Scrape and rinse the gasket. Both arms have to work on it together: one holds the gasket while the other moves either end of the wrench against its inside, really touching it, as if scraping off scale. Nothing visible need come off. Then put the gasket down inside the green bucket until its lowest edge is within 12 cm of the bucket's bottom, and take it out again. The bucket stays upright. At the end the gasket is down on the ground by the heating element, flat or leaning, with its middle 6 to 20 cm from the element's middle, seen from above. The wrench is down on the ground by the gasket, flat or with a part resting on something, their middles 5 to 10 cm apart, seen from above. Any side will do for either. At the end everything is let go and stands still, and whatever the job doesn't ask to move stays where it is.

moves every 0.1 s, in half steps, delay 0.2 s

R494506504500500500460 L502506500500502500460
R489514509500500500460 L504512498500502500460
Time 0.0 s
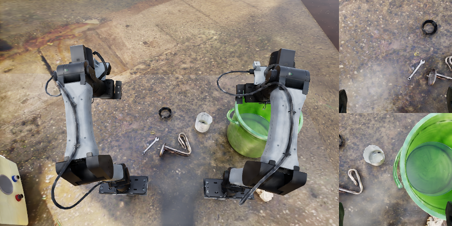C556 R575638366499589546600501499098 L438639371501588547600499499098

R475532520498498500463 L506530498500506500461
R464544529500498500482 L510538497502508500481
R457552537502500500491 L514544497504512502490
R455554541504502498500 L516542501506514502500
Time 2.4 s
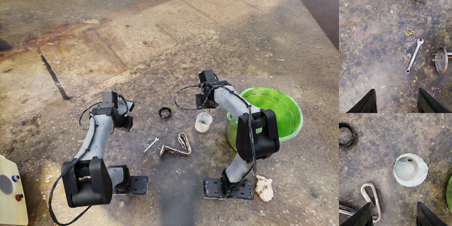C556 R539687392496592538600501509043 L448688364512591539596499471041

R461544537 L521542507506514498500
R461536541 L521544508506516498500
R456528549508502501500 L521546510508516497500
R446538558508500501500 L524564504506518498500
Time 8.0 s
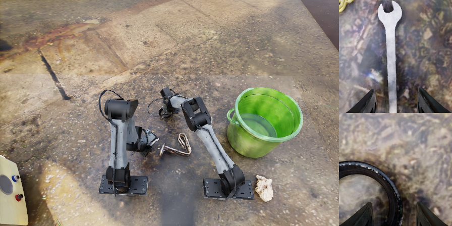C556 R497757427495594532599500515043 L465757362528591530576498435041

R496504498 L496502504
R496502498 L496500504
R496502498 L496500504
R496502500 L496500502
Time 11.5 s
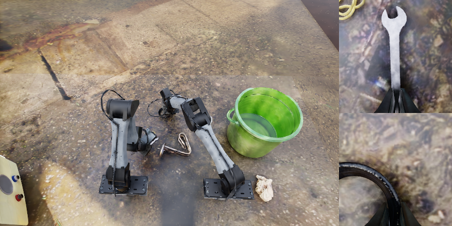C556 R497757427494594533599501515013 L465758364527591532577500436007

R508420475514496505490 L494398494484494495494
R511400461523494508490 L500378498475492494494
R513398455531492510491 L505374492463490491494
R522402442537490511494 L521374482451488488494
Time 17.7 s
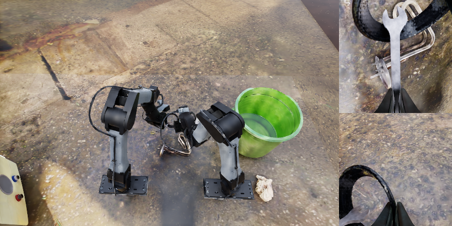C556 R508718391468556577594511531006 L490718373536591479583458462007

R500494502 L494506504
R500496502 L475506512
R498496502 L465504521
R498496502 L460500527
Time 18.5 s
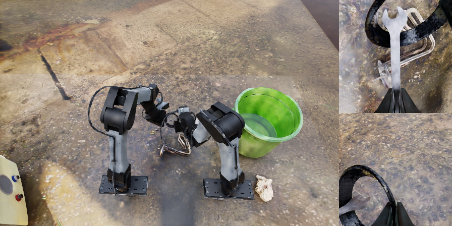C556 R508717391468556577595511531006 L487714380537591484583459462008

R502504498 L493494521492502505494
R502506496 L502490522494500504494
R502508496 L505494520
R504512494496498496495 L509498517
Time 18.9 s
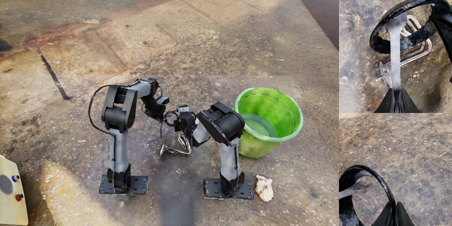C556 R508716392467553578594513531006 L488710383537591481583459462007

R505514492494498494495 L497512508
R505516490494498494495 L484524503
R503514490494498496495 L479536493
R503512492496500496495 L477544484
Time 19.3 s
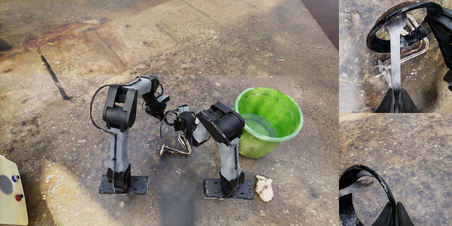C556 R508716392467553578594513531006 L488708383536591479583459463007

R502504496 L480544479
R500492504 L484538477506498504494
R499484510506502504496 L496532478508498503494
R497482512508502505495 L504530476506498504494
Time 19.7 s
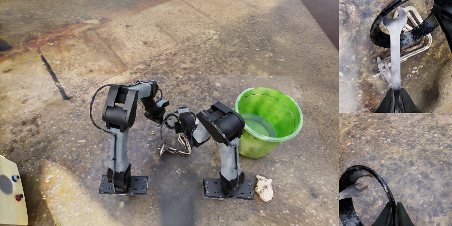C556 R509719390469558575594511531005 L487714378537590478583457463007

R495482510508502505495 L519524481506498504494
R493482511508500505496 L528520478
R495486510506500506496 L533514484
R496492506 L529508492
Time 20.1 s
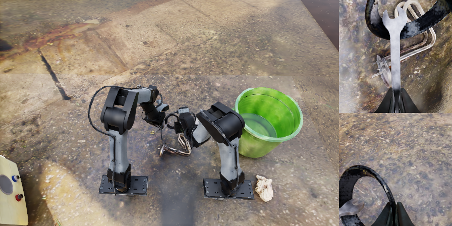C556 R509718390469557576595511531005 L489718374536591479583459463007

R496496502 L506506502
R496500500 L484508507
L469506516
L463504521
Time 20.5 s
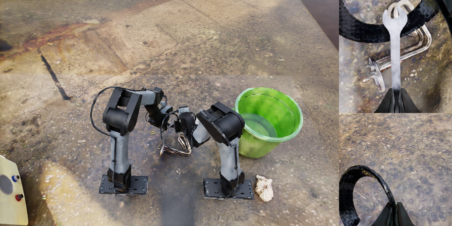C556 R509717391468555577595511531005 L492718373536591480583459462008

L467502518
R498504498 L475500518
R498504498 L483502513
R500504498 L483504513
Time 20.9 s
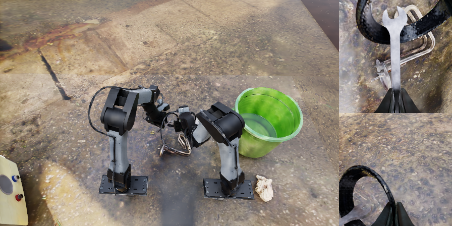C556 R508717391468554578594511531005 L488717376537591483584459463008

L481508511496502504494
L482514501494502504494
L484516503492502505494
L486512505492502505494
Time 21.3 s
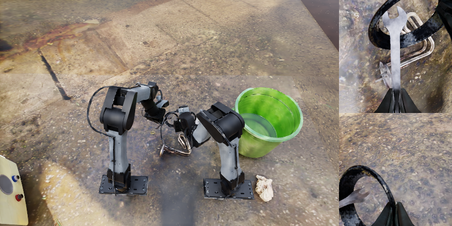C556 R508717391468554578594512531005 L487714380537592484583460462008

L486514507492502505494
R500504498 L488516505494500504494
R500504498 L488520503
R502504498 L488522501
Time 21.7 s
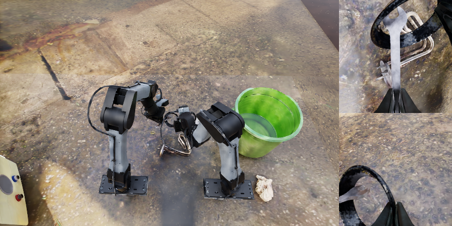C556 R508717391468554578594512531005 L487713380537591482583459462008

R502504500 L488522503
R502504498 L488522503
L488520503
L488516505
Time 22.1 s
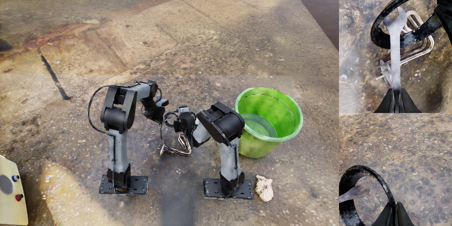C556 R508717391467555577594512532005 L487713380537591481583459462008

R500496504 L490510507
R500494504 L490508507
R498494504 L490506507
R498494504 L490506507
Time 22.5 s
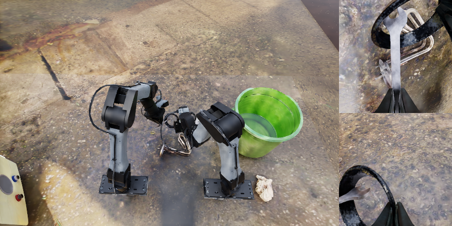C556 R508718391467556576594512532005 L487714380537590480582457462007

R498494504 L490504505
R500494504 L492504503
R500494504 L492504503
R500494504 L492504503
R500494504 L492504503
R500494504 L496504502
R500494504 L498502500
R500496502 L506500498
R500496502 L514498495
R502496502 L519490487
L522482476
L519468460
R502504498 L516452443498504496494
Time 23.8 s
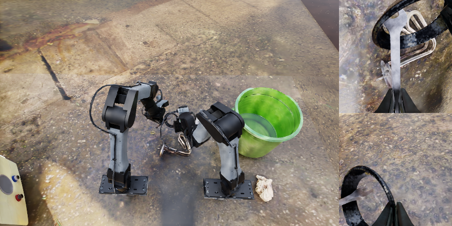C556 R508717391467554577594512532005 L487715381535592482584461463007

R502504498 L502434424498506494494
R504508500 L495422410495506490494
R500512504496504494496 L485420401491508491494
R486512507494502494496 L483424405493510486494
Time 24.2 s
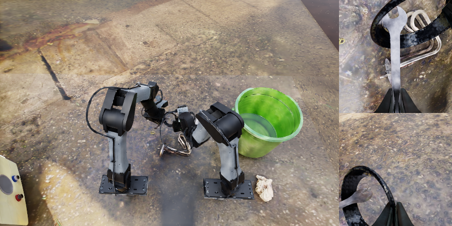C556 R506716391465552578594513533005 L484712376530594486587467463007

R475500512494500496496 L482440417497514484494
R475496512490500499496 L482452423499520484494
R494484500484502497496 L479464433503524484494
R513468491480504497496 L478470443505526482494
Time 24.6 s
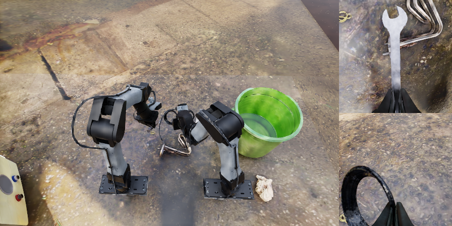C556 R507715395471553579595510528005 L475704368529595487588469464007

R537448485480506497496 L489476455507526481494
R551438484482506497496 L501480464507526481494
R563446481478508498496 L512484469509526481494
R543476479478502498496 L522482472507524479494
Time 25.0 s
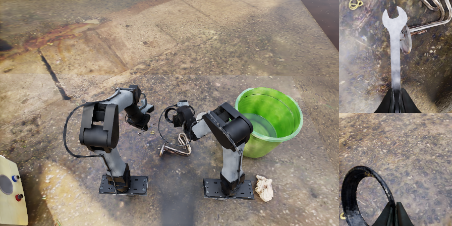C556 R511707395476558578597510523005 L466704365527596489586471459008

R538482471476500498496 L527486482508522479494
R540478471474498498496 L534488494510522479494
R552458472476500498496 L534494497510522479494
R537458481482498501496 L536492493509520481494
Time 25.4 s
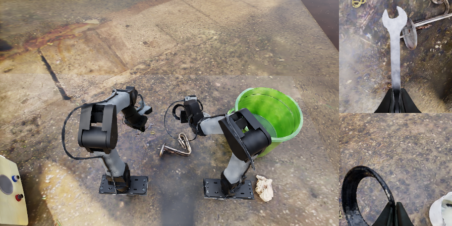C556 R521702393483565574598508516005 L464705364527596490584472454008

R534460477482498499496 L540500497507520481494
R538468471476496498496 L544506501507520481494
R552458470476498498496 L547512507507520479494
R538460475480496499496 L546508501505520480494
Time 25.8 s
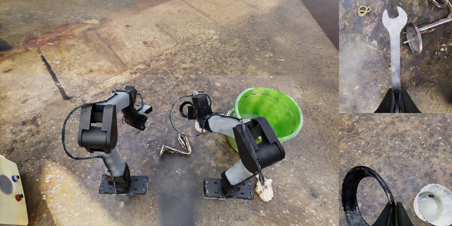C556 R530694392488570570599508510005 L463706367526596494582474450008

R534460473480496499496 L548508504507520479494
R538464469478496500496 L553508508507522479494
R548456468476498500496 L553512512509522481494
R536460473482498501496 L553506506507520481494
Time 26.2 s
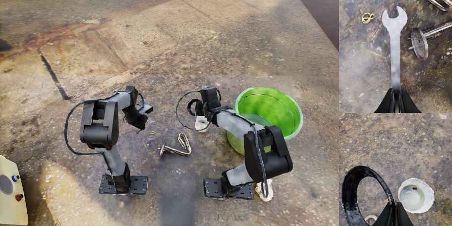C556 R540687391493575566600506504005 L464710371526596496581476447008

R534458471480496501496 L555502512509522481494
R536460467478496502496 L555502514508522479494
R546452467476496502496 L555508518508524479494
R534458471482496503496 L555500514508522479494
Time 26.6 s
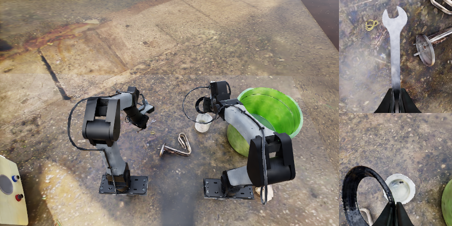C556 R549680390498579561600504499005 L464714373526597497580477444008

R532458468482496503496 L558498520511522481494
R533458463478494504496 L558498522513524481494
R544448467478498504496 L558504526513524481494
R532458472482496503496 L555500516510522479494
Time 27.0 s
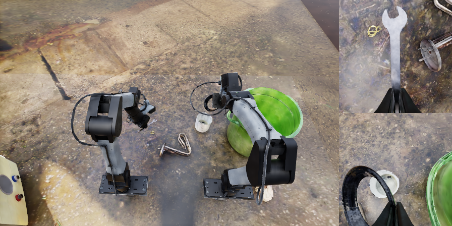C556 R559673388502583556600502494005 L465717377526597499578479440008

R532470470478496504496 L557500518511522481494
R536480465474496504496 L560500522511524481494
R548472468472498504496 L560504526513526481494
R532480474478496506496 L557500516509524481494
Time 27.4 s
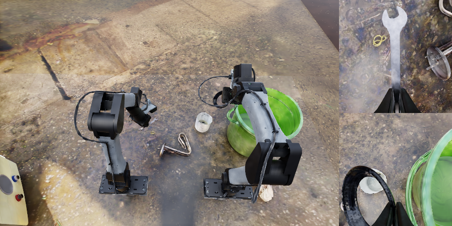C556 R569664387507585552599498488005 L466720381526597502576481437008

R530488472478494506496 L557500516511524481494
R538496471476494506496 L560500522511524481494
R550492474476496506496 L562504525513526481494
R564496477478500506496 L562508527513526481494
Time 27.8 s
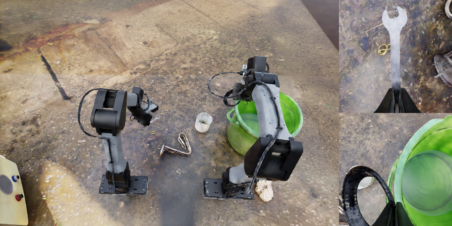C556 R580659385512588545599495484005 L467724385526597505573484434008

R560504475479498508496 L562508525513526481494
R561510477479496508496 L562506527513526481494
R533510484483492509496 L559498518511524481494
R531514486485492511496 L562498520511526481494
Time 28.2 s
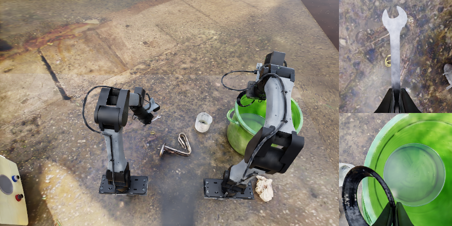C556 R595658382517591537597491478005 L468729390526596508571487431008

R537516485485494511496 L562500521511526481494
R551518488485496511496 L564506525513528481494
R557536488483498511496 L566510527513528481494
R547550490483496511496 L568512529515530481494
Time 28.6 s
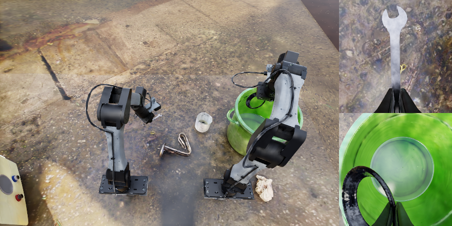C556 R606659381519593530596489475005 L469732395526596511568490428008

R529550492485494513496 L566506527513528481494
R518562495487492513496 L566504527513528481494
R510572499487492513496 L566504527513528481494
R506582500487492515496 L568504527515528481494
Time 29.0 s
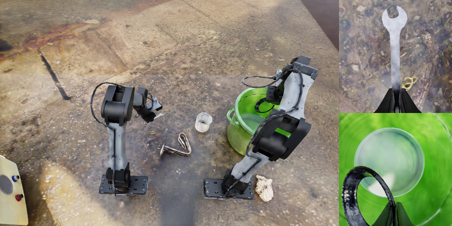C556 R616666379518596522596488474005 L471737400527595514565493424008

R500598500485494517496 L570506523513528481494
R498606498487494517496 L570506521513528481494
R494606498489494517496 L568506523513530481494
R492578501493494515496 L565500515511528481494
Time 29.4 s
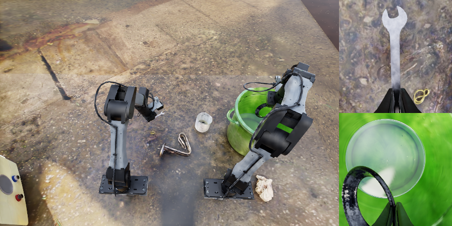C556 R619678379515598516596489476005 L472741405527595517562497421008

R492576503495496514496 L565502509509526481494
R490582503495496514496 L565506505509526481494
R488600499493496515496 L567510507509526481494
R486586497493496515496 L566504503507524481494
